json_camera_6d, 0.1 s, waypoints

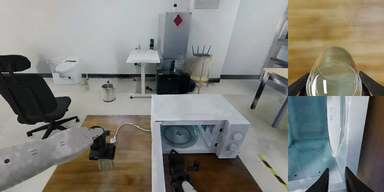R 152 298 738, 0 -28 96, 1 96 28, 24. L -198 316 727, 1 73 69, 100 0 -1, 69. Base. Camera 692, 0 -88 -48
{"right": {"position": [0.152, 0.298, 0.738], "rotation": [1.000, -0.013, -0.006, 0.014, 0.958, 0.285], "gripper": 0.024}, "left": {"position": [-0.198, 0.316, 0.727], "rotation": [0.005, -0.687, 0.726, 1.000, -0.004, -0.010], "gripper": 0.069}, "base": [0.000, 0.000, 0.000]}

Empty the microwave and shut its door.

{"right": {"position": [0.152, 0.297, 0.744], "rotation": [1.000, -0.015, 0.001, 0.014, 0.962, 0.271], "gripper": 0.023}, "left": {"position": [-0.198, 0.316, 0.728], "rotation": [0.006, -0.680, 0.733, 1.000, -0.003, -0.011], "gripper": 0.054}, "base": [0.000, 0.000, -0.001]}
